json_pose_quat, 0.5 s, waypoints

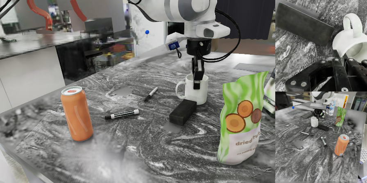R 615 -102 83, 0 0 -100, 86 50 0, 7. Camera 28 -363 365, 66 62 -43, 65 -75 -8
{"arm": {"position": [0.615, -0.102, 0.083], "rotation": [0.002, 0.499, 0.867, 0.001], "gripper": 0.007}}

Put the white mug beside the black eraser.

{"arm": {"position": [0.618, -0.102, 0.084], "rotation": [0.001, 0.499, 0.867, -0.002], "gripper": 0.030}}
